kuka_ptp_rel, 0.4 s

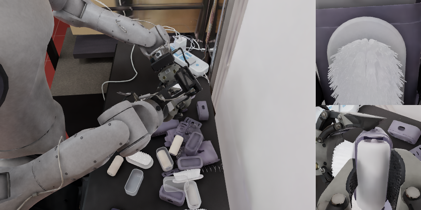R joints -87 -88 72 -118 -58 -3 53, 418 23 228, 61 69 -38, 50 -71 -49, 28. L joints 65 -55 -55 -86 103 -37 28, 431 57 174, 31 -92 -25, -85 -15 -50, 85. Camera 314 -449 753, 5 64 -76, 100 -8 0

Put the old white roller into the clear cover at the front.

R: PTP_REL {A1 -0.43, A2 0.96, A3 1.58, A4 -3.06, A5 1.52, A6 0.47, A7 2.46}
R: GRIP(0.0)
L: PTP_REL {A1 0.08, A2 -0.01, A3 -0.05, A4 -0.10, A5 -0.02, A6 0.03, A7 -0.13}
L: GRIP(44.8)
